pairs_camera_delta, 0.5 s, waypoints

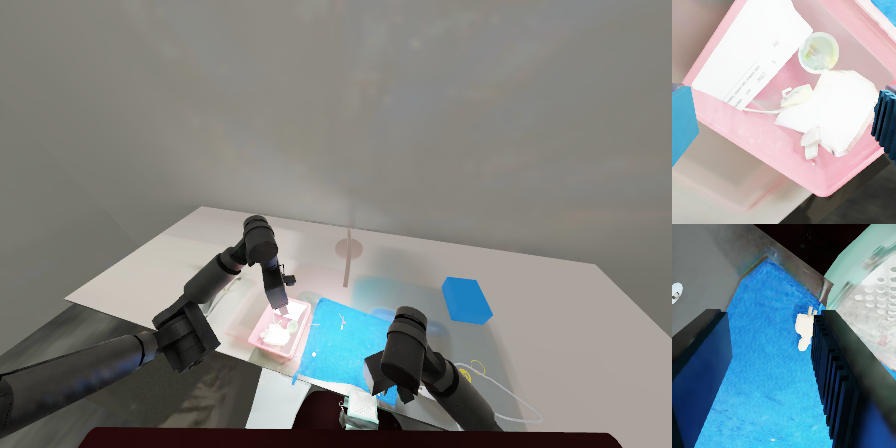R 141 415 485, 4 84 55, -95 21 -24, 34. L -172 241 598, 1 79 62, 39 57 -73, 74. Base. Camera 701, -2 -78 -62

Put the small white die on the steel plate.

R: position x=-26 y=+13 z=+16 rotation rx=+0.4 ry=+6.7 rz=+5.1 grip=-2 | L: position x=+0 y=+0 z=+0 rotation rx=-0.1 ry=+0.0 rz=+0.0 | base forward=+0 left=+0 turn_left=+0.0
